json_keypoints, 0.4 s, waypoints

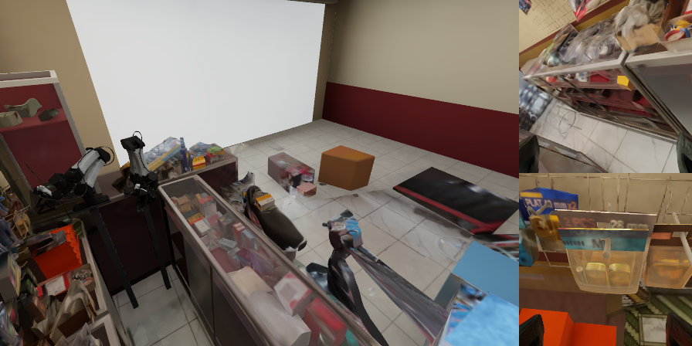R 89 -371 299, 9 -90 -42, -99 -10 0, 77. L 351 89 245, 72 -65 -25, -64 -48 -60, 89. Camera 1678 -72 1142, -68 53 -50, 62 79 0
{"right": {"points": [77.7, -262.6, 349.8, 136.8, -366.0, 299.1, 40.4, -375.7, 299.1]}, "left": {"points": [264.3, 167.2, 274.8, 315.8, 63.1, 212.5, 385.3, 115.2, 278.2]}}

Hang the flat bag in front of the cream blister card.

{"right": {"points": [79.2, -261.8, 352.2, 142.3, -362.6, 301.0, 46.3, -376.2, 301.2]}, "left": {"points": [264.3, 167.1, 275.0, 315.6, 62.9, 212.4, 385.6, 115.4, 278.3]}}
